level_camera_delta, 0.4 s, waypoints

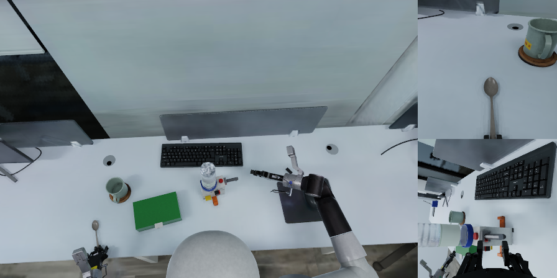R 186 1073 436, -82 42 39, 51 85 13, 29. L -533 1239 140, -30 58 76, 93 0 37, 11. Camera 1252, -2 87 50, 100 2 0

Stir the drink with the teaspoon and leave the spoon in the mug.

R500500500500500500501 L502455512499508502489
